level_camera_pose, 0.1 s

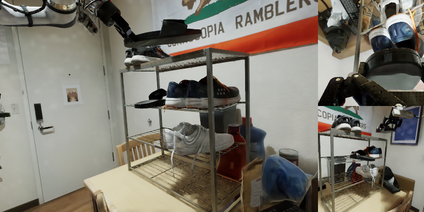R -73 -158 687, 64 77 3, -8 2 100, 81. Camera 524, -1 12 99, 100 7 0
R482460422564577503492502600081

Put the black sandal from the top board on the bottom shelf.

R470465418567574500497502600042
